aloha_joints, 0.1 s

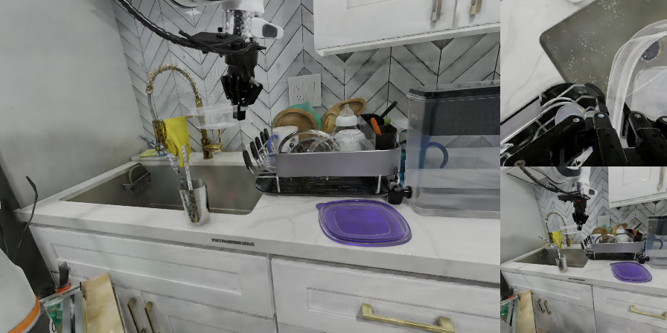R joints 3 -7 -4 -108 13 99 -8, 522 45 482, -4 23 -97, -7 97 23, 14. Camera 184 -480 557, 53 78 -33, 80 -59 -11
[0.048, -0.116, -0.068, -1.881, 0.222, 1.735, -0.140, 0.16]

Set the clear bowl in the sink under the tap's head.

[0.078, -0.121, -0.021, -1.924, 0.249, 1.823, -0.035, 0.00]
